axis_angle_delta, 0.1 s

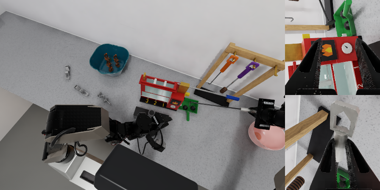R 520 -372 131, 47 12 -88, -83 -27 -48, 16. L 308 -38 133, 65 -66 -37, -40 11 -91, 41. Camera 128 4 727, 38 18 -91, 42 -91 0

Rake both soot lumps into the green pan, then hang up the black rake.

right position: 0.0 -0.3 4.0; rotation: -0.60 -0.66 0.45 10.0; gripper: 0.0
left position: -1.1 3.1 0.2; rotation: -0.52 0.41 0.75 8.6; gripper: 4.2
